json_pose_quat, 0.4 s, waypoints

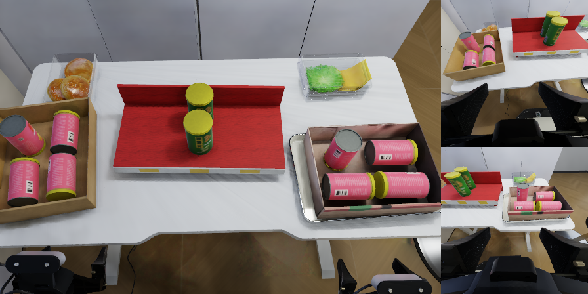R 104 -278 183, 84 3 -55, 2 -100 -2, 100. L 118 280 188, 77 3 -64, 1 -100 -4, 100. Camera -7 1 846, 48 1 -88, 1 -100 0
{"right": {"position": [0.104, -0.278, 0.183], "rotation": [0.012, -0.880, -0.006, -0.475], "gripper": 0.100}, "left": {"position": [0.118, 0.280, 0.188], "rotation": [0.021, -0.905, 0.006, -0.424], "gripper": 0.100}}

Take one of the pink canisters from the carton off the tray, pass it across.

{"left": {"position": [0.249, 0.347, 0.249], "rotation": [0.068, -0.908, -0.150, -0.385], "gripper": 0.095}}
